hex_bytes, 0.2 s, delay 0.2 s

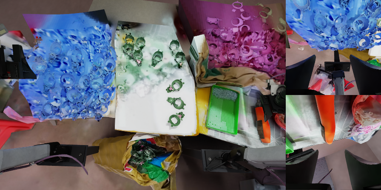R 613 593 94, 31 91 -28, 93 -35 -13, 67. L -430 394 216, 0 90 44, 100 0 -1, 87. Camera 705, 0 94 34, 100 0 0

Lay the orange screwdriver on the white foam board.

8277C993A7F781580C3D7800800800800800800000
